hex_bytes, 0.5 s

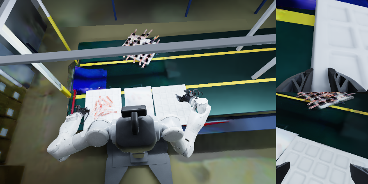R 344 1101 556, -37 59 72, 89 0 46, 80. L -529 1283 503, 6 69 72, 97 -19 11, 19. Camera 1330, -2 89 46, 100 2 0

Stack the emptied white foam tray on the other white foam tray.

8008008008008008000009339547998348688D8FFF
